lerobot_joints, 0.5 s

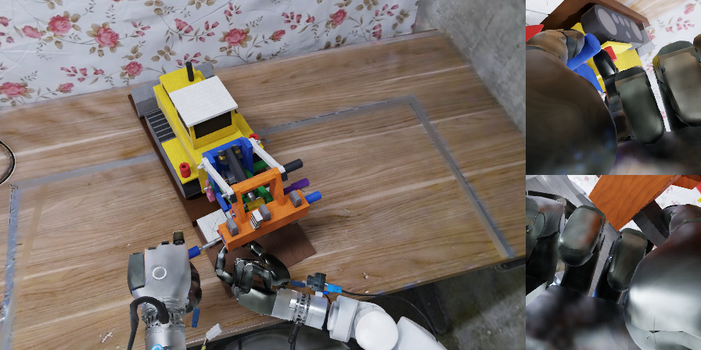R joints -74 -20 -25 -95 160 -39 -16, 429 40 134, 98 22 1, 22 -98 -3, 10, tips 54 -144 238, 54 -164 238, 48 -134 149, 70 -130 139, 78 -143 115. L joints 76 54 47 -145 85 58 -15, 406 129 175, 58 -16 -80, 81 25 53, 13, tips -22 145 235, -23 166 235, -7 147 143, 14 148 139, 24 161 123. Camera 64 92 893, 54 -16 -83, -29 -96 0
{"right_j1.pos": -74.2, "right_j2.pos": -20.0, "right_j3.pos": -24.7, "right_j4.pos": -94.8, "right_j5.pos": 159.8, "right_j6.pos": -38.5, "right_j7.pos": -16.2, "right_grip.pos": 11, "right_thumb_x.pos": 54.0, "right_thumb_y.pos": -143.8, "right_thumb_z.pos": 237.9, "right_index_x.pos": 54.3, "right_index_y.pos": -163.7, "right_index_z.pos": 237.8, "right_middle_x.pos": 48.3, "right_middle_y.pos": -134.0, "right_middle_z.pos": 149.2, "right_ring_x.pos": 70.3, "right_ring_y.pos": -130.1, "right_ring_z.pos": 139.1, "right_little_x.pos": 78.3, "right_little_y.pos": -142.9, "right_little_z.pos": 115.4, "left_j1.pos": 75.7, "left_j2.pos": 54.0, "left_j3.pos": 46.5, "left_j4.pos": -144.8, "left_j5.pos": 85.5, "left_j6.pos": 57.6, "left_j7.pos": -15.0, "left_grip.pos": 13, "left_thumb_x.pos": -21.9, "left_thumb_y.pos": 145.1, "left_thumb_z.pos": 234.6, "left_index_x.pos": -23.1, "left_index_y.pos": 166.0, "left_index_z.pos": 234.8, "left_middle_x.pos": -6.8, "left_middle_y.pos": 147.5, "left_middle_z.pos": 142.7, "left_ring_x.pos": 13.8, "left_ring_y.pos": 148.2, "left_ring_z.pos": 139.1, "left_little_x.pos": 24.2, "left_little_y.pos": 161.2, "left_little_z.pos": 122.7}

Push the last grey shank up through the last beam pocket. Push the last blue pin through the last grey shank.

{"right_j1.pos": -74.2, "right_j2.pos": -19.9, "right_j3.pos": -24.7, "right_j4.pos": -94.4, "right_j5.pos": 159.5, "right_j6.pos": -38.5, "right_j7.pos": -16.1, "right_grip.pos": 0, "right_thumb_x.pos": 54.0, "right_thumb_y.pos": -143.7, "right_thumb_z.pos": 238.0, "right_index_x.pos": 54.3, "right_index_y.pos": -163.7, "right_index_z.pos": 237.8, "right_middle_x.pos": 48.3, "right_middle_y.pos": -134.0, "right_middle_z.pos": 149.1, "right_ring_x.pos": 70.2, "right_ring_y.pos": -130.1, "right_ring_z.pos": 139.0, "right_little_x.pos": 78.3, "right_little_y.pos": -142.9, "right_little_z.pos": 115.4, "left_j1.pos": 73.9, "left_j2.pos": 52.8, "left_j3.pos": 47.7, "left_j4.pos": -144.9, "left_j5.pos": 91.1, "left_j6.pos": 55.9, "left_j7.pos": -21.9, "left_grip.pos": 0, "left_thumb_x.pos": -22.0, "left_thumb_y.pos": 144.9, "left_thumb_z.pos": 234.7, "left_index_x.pos": -23.2, "left_index_y.pos": 166.1, "left_index_z.pos": 234.9, "left_middle_x.pos": -6.8, "left_middle_y.pos": 147.5, "left_middle_z.pos": 142.6, "left_ring_x.pos": 13.8, "left_ring_y.pos": 148.2, "left_ring_z.pos": 139.1, "left_little_x.pos": 24.2, "left_little_y.pos": 161.2, "left_little_z.pos": 122.7}
